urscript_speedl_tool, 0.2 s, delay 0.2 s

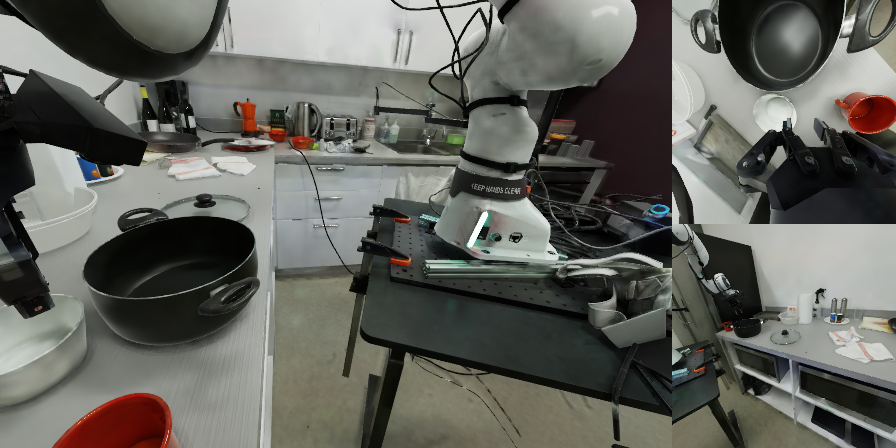R -281 193 199, -18 97 15, 78 23 -58, 40. Camera 360, 3 45 89, 100 -7 0

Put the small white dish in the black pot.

speedl(in_tool([-0.013, 0.007, 0.038, 0.00, 0.00, 0.00]), a=5)
rq_move(134)
